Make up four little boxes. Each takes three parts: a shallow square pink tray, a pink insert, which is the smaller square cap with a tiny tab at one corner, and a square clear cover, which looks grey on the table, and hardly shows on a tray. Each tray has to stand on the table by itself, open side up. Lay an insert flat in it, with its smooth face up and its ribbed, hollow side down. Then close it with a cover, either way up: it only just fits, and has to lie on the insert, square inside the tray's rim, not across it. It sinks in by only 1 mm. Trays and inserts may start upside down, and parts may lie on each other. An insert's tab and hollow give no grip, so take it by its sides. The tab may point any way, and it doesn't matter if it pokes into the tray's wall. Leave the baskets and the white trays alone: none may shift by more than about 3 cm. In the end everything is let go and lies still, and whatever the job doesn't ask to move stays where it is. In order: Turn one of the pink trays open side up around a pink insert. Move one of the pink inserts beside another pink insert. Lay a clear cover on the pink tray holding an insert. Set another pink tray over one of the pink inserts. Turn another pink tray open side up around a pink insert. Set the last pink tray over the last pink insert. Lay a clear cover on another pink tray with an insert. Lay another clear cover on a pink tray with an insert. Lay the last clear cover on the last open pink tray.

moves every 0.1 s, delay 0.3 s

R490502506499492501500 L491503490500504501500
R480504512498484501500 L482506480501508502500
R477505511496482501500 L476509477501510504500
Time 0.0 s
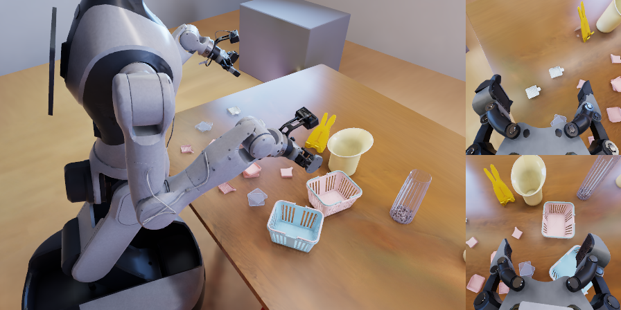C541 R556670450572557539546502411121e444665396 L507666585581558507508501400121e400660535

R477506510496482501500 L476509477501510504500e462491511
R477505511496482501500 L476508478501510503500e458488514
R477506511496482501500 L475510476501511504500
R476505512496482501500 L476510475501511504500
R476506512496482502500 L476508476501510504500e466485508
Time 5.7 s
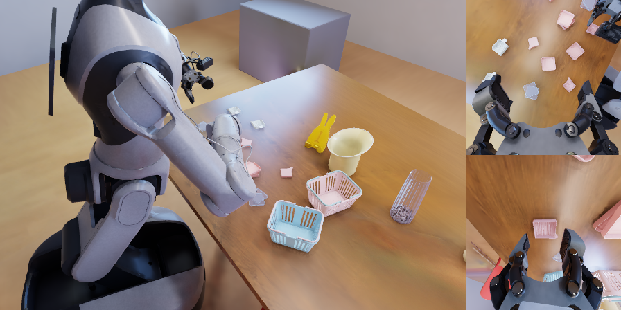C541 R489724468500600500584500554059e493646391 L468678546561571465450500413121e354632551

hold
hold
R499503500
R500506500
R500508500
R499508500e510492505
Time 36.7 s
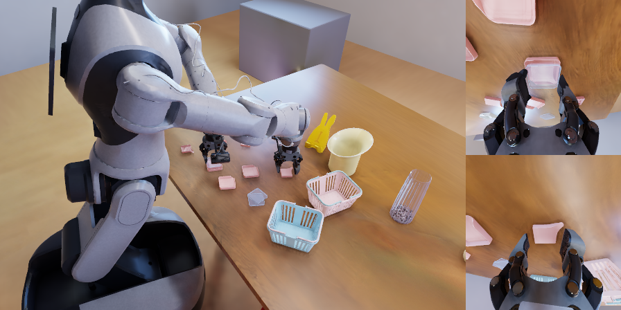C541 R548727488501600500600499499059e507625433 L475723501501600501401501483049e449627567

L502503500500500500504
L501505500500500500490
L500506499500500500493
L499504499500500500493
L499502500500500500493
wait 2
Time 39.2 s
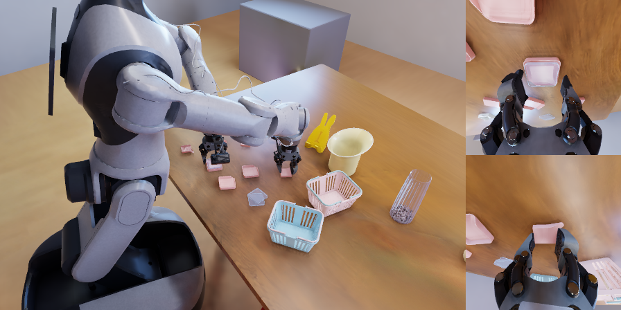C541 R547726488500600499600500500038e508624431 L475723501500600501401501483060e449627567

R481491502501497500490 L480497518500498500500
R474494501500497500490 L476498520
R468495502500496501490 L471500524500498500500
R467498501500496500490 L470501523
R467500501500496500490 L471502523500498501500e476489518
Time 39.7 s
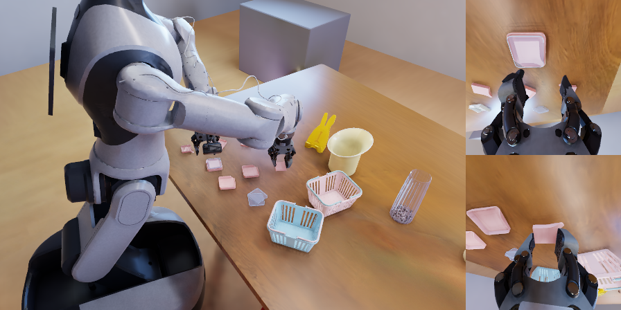C541 R540719489501600500600499502038e512621424 L466718509501600500402501481059e442622576

R467500501500496500490 L473502521
R478501500 L483501514
R482504499 L487504511
R485506499499499500490 L489507509
R484507500 L487508510500499500500
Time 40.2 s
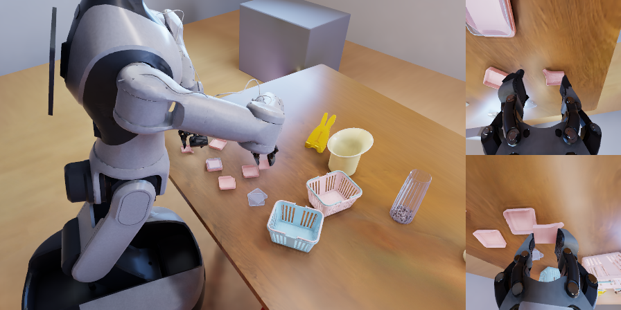C541 R524718490501600500600499508038e513621420 L453719520500600501402500479059e430618585

R487505500 L490506507
R489504500 L491505506
R491503500 L493504505
R492503500500499500490 L494504505
R492503501 L494504504
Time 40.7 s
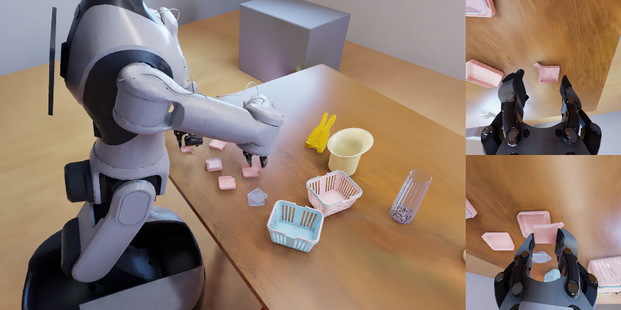C541 R518721490501600499600499510038e512623420 L448722525501600501402501478059e425617587

R492503501 L494504504
R493502501 L495503504
R495501501 L497502503
R498500501 L499501502
hold
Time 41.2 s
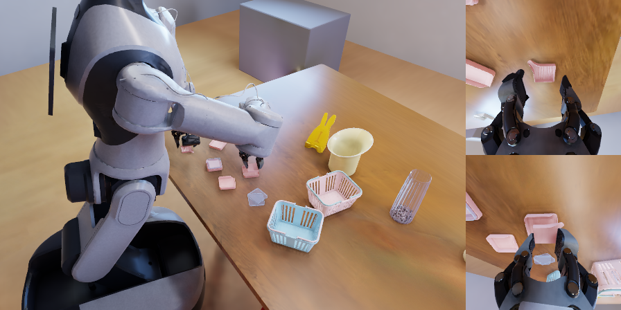C541 R515722490501600499599499511038e511624420 L445724527501600500402501478059e423616588

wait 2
R499502500 L500503501
R498504500 L500506500500499500500
R498506500 L500508500
R499506499 L500508499
R500505499 L500506500
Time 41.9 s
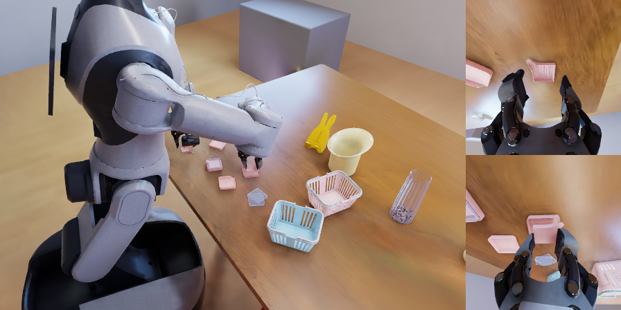C541 R513723490501600500599499511038e511624420 L445725527501600500403501478059e422616588

R500503499 L500503500
hold
hold
hold
R501500500500499500521 L501500499500500500471
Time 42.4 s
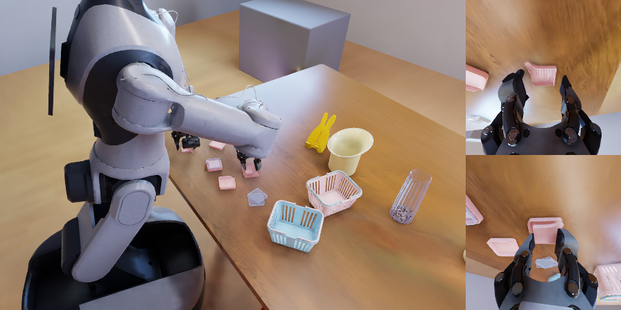C541 R513725490501600500599499511038e511625421 L445727528501600500403501477059e423618588

R501500500500499500521 L500500499500500500471
R500500500500500500516 L500500499500500500481
L500500500500500500493
L500500500500500500493
L500500500500500500493
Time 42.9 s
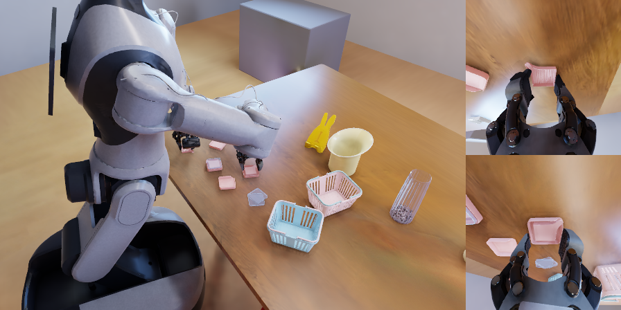C541 R513725490501600499599499511056e511625420 L445727527501600500403501477038e423618588

hold
R500489500501499500500 L500490500
R500479501 L500480500
R500471502508496499500 L507471498495498501490
R500469504515493498500 L514468496490495501490
R499472500517493497500 L522469497486493500490
R499474499517493497500 L523472496484492500490
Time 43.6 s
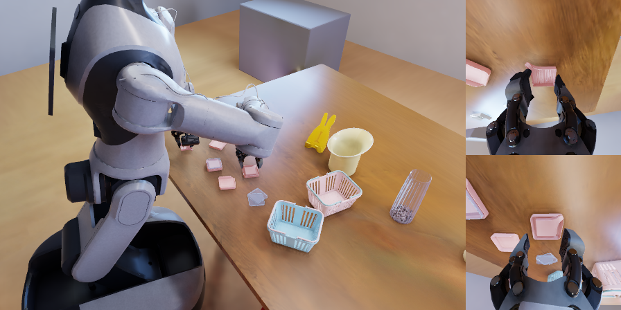C541 R512720491501600502599499513057e512623418 L444723527500600499403499477038e421615589

R497476499517492498500 L525475498483492500490
R498477499517492498500 L524477498483492500490
R498478499517492498500 L524478499484491501490
R498478499516492498500e491499463 L524478498484491501490
R498478499516493497500e489500465 L525478499484492500490e489497501
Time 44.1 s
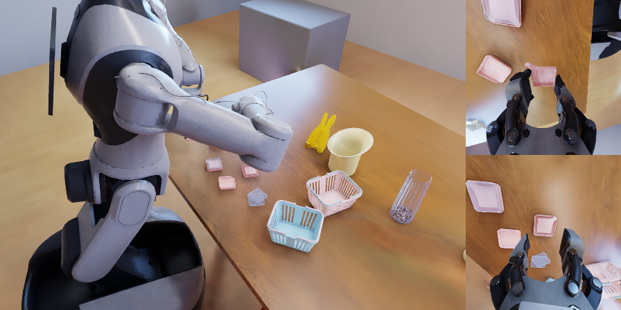C541 R511707493503595532596488526057e514618400 L453709523498596471406489467038e414606593

R497479500517493498500 L523478499483492501490e491499501
R495480499517492498500 L522479498483491501490
R497480498516493498500 L522479498484491501490
R496481498516493498500 L522479497483492502490
R497481498516492498500 L522479497483492502490
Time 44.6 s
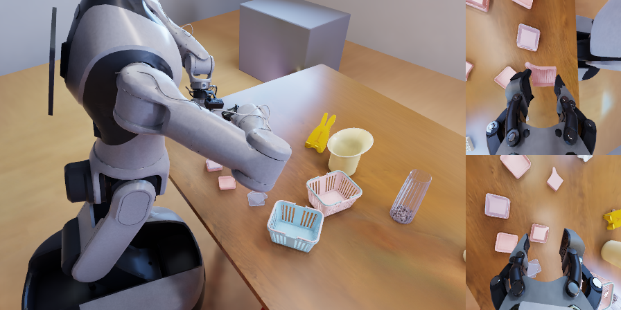C541 R509696495501580560590474534057e510616383 L464697519502582443412474460038e409603594

R496482497515492498500 L522479497483492501490
R497482498515493498500 L521478496483492501490
R496482499516493499500 L522479497483492501490
R497482499516493498500 L522479496483492501490
R499482498516493498500 L521479496483492502490
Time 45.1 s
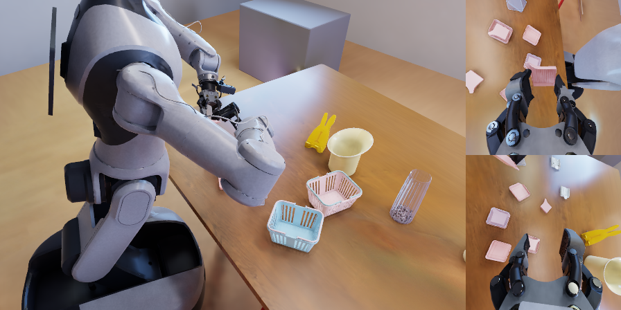C541 R507684496493558581583458537057e505615373 L474685516509561421419458458038e410604594

R498482499516492498500 L520478496483493502490
R499483500516493497500 L521479496483493501490
R499482501516493497500e496510500 L521479495483492501490
R497482502516492498500e498512503 L521479494483492502490
R498482504516493498500 L520479493482492502490
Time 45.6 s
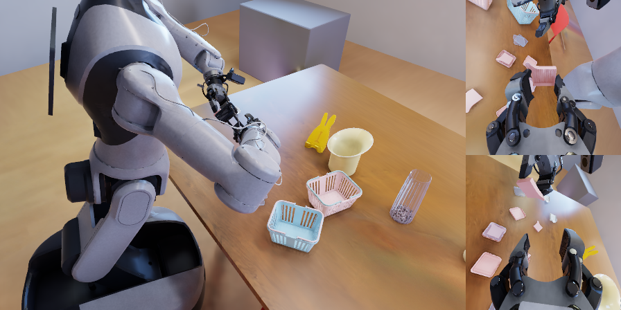C541 R504673497482532593576444534057e502615369 L485673513519535408426444463038e413607593

R497489507512495498500 L516486491487494501490
R497495509507497499500 L509494491492497501490
R497497509505497500500 L507495492494498500490
R498497507504498500500 L506496493495498500490e500510497
R498498506504499499500 L504496493496499500490e499509497
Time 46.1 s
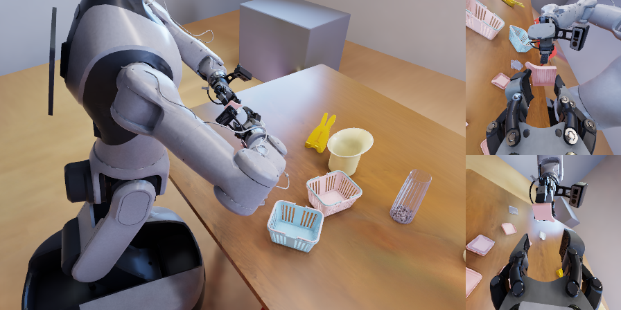C541 R502665499471509595569433527057e502620371 L494664510530510405432432471038e416612591

R498497505504498499500 L504497494496499500490
R498497505503498499500 L505497495497498500490
R499497506503499499500 L505496495496498500490
R499498504 L504496496
L501498498
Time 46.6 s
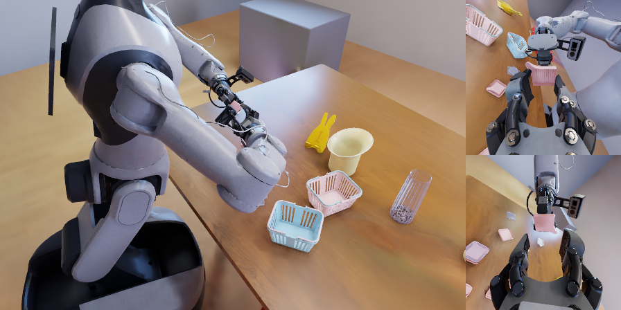C541 R501663502467502595568431525057e503622375 L496663506533504406433430474038e417615590

hold
hold
hold
hold
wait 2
R498500503
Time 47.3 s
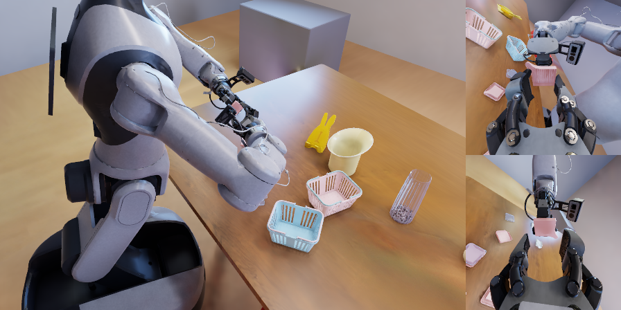C541 R501663504467500594567430524057e504623377 L497662505534501406434429475038e418616589

R497499506501499501500
R496499507
R497499505
R498500505
R498500507
R497500507
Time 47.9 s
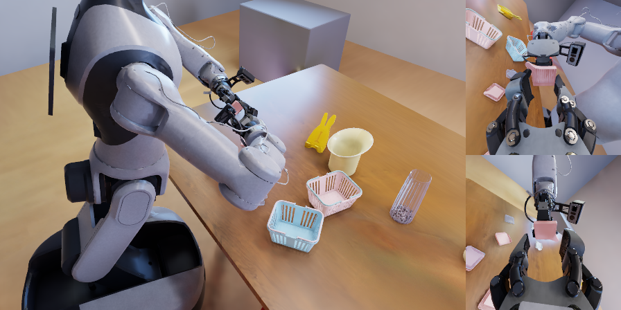C541 R499662505466499594567430524057e504624378 L498662505534501406434429476038e418616589

R498500504
hold
hold
hold
R501500500500500500473
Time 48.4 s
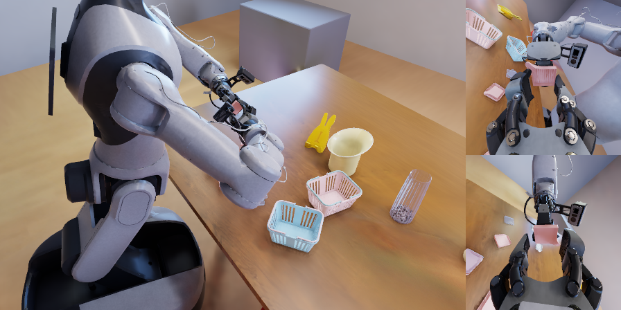C541 R498662508466499594567430524057e505624380 L498662505534501406434429475038e418616589

R500500500500500500473
R500500500500500500482
R500500500500500500493
R500500500500500500493
R500500500500500500493
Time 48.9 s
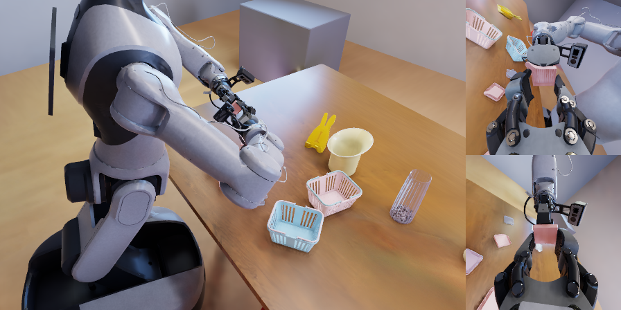C541 R499662508466499594567430524038e505624380 L498662505534501406434429475037e418616589

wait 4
L501500500500500500521
L501500500500500500521
L500500500500500500516
hold
hold
hold
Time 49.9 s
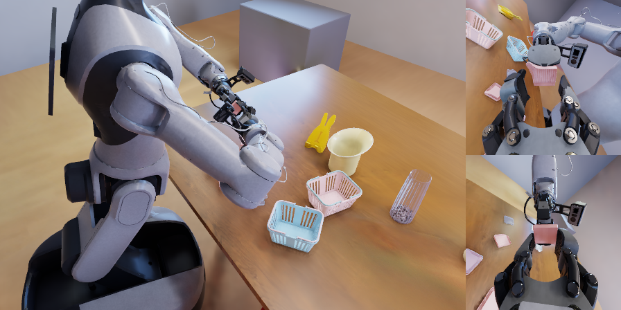C541 R499662508466499594567430524038e504624379 L498662505534501406434429475055e418616589

hold
R504501490499501500490 L497500508
R507502480498501500490 L493501517501500501500
R506511477491504501490 L496511522507499504500
R503519480485507502490 L499518520512499506500
R498520485483508503490 L504521515515498506500
R497520488483508503490 L504521511515498507500
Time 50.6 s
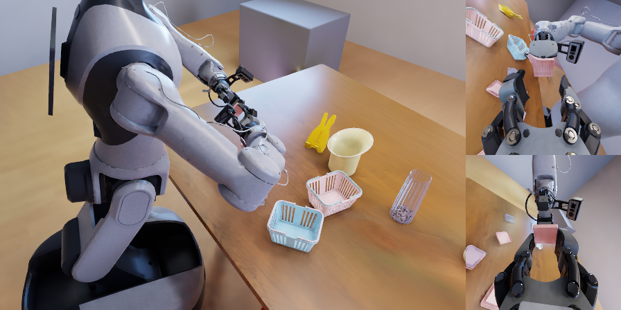C541 R500662505467500594568431524038e504623377 L496662508534502406434429475057e416616590

R495519490484508503490 L503520507515499507500
R495520491484508503490 L504520506515499507500e498498501
R494520492483508503490 L504520506515499507500e499500500
R494519492483507503504 L505519506514499507500
R494518492484507503500 L504519506515499507500
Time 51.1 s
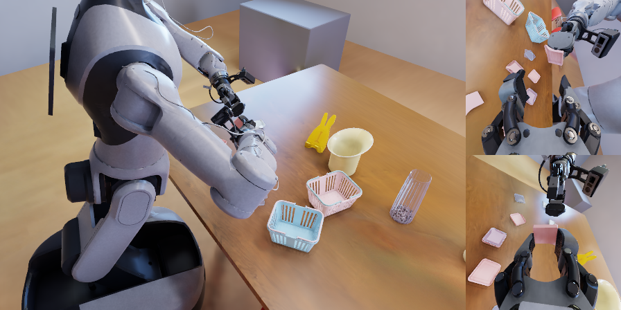C541 R500675497482529594576444532038e500618368 L498674515534532412444431453057e415611592

R495519492484508502490e498504500 L505519505515499506500
R494520492483508502490e500506503 L503520504515499507500
R492519493484507503490 L504521505515499507500
R492518495484507503504 L504520505515500507500
R494518495484507503500 L504521505515500507500
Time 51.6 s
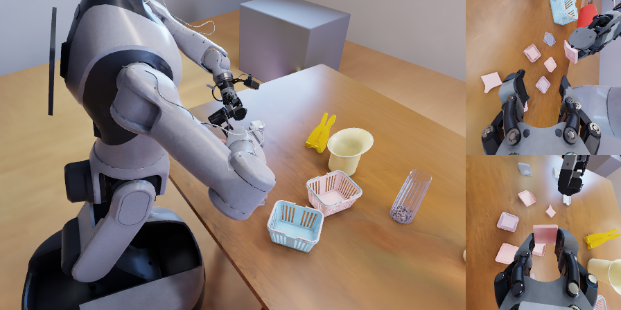C541 R499686492494557582584458535038e500618367 L501685519531559425454441434057e417610592

R493517496485507503490 L504521505515499507500
R495518495484508502490 L504521506515499507500
R494518495484507502504 L504521506515499507500
R494518496484507503500 L505521506515499507500e520509490
R496519496484508503490 L505521506515499507500e521510488
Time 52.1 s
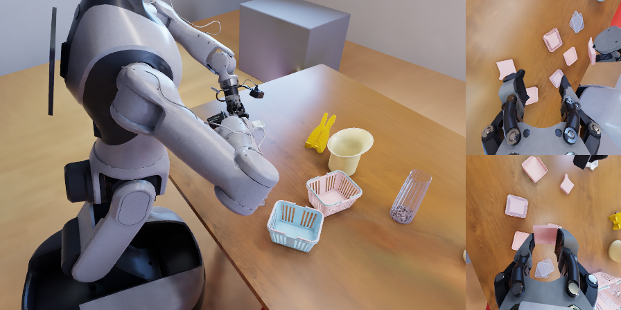C541 R497698487501579561591474532038e502621374 L503697522524580445463456419057e425610590

R496519496484508502490e504516527 L506521505514499507500
R495520495484507502504e502516527 L505522506515499507500
R493521495484508503500 L505522507516499507500
R494521494484508503490 L505522508515499507500
R495520494485507503490 L506522508514499507500
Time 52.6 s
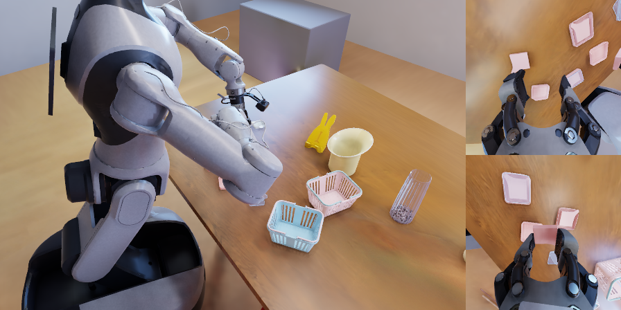C541 R495708483504594535596487524038e506627386 L505708526514594470469475408057e436614584

R497513497491504502504 L504515506510499505500
R496510496494503501500 L504511505506500503500
R495510492494503501490 L505511508505500502500
R495510492494502501490e504497510 L505511508505500502500
R496508494496502501504e505494509 L503509506504500502500
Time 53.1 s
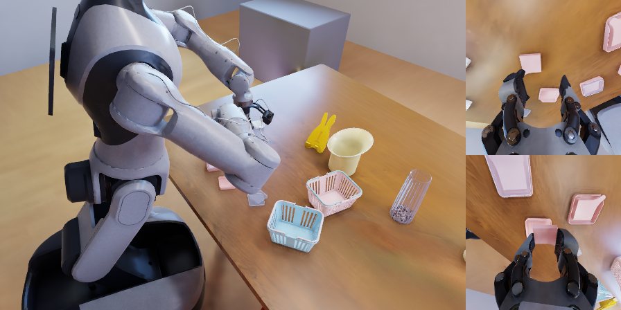C541 R493716479502599512599496514038e507632398 L507717529504600491473492404057e447616576

R500506496497501499500 L502508505503500501500
R500505496497501499490 L502507505503500501500
R499505495497501500490 L501507505503500502500
R499506495497502501504 L501507504502500502500
R498506495497502501500e505493508 L501506504502500501500e501507495
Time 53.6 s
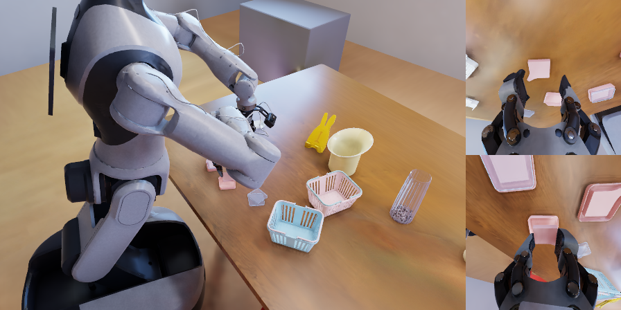C541 R491720476501600504599498510038e508631401 L510721533502600498473498404057e451618572

R498503497498500500490e505492508 L500504503
R503500500 L500502500
R503499501500500499504
hold
R501500500500500500490
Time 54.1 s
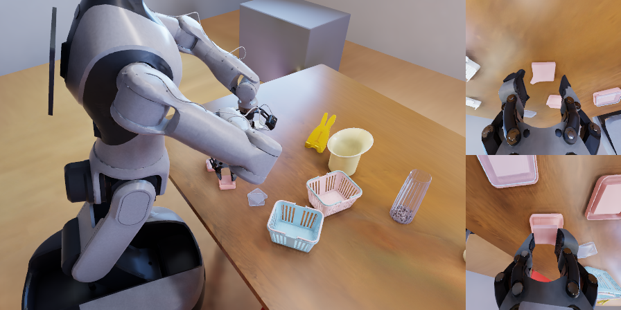C541 R490722474500600500600500509038e509630403 L510724534500600501473501404057e452620570

hold
R501500499500500500504
R500500499
R500500500500500500490
hold
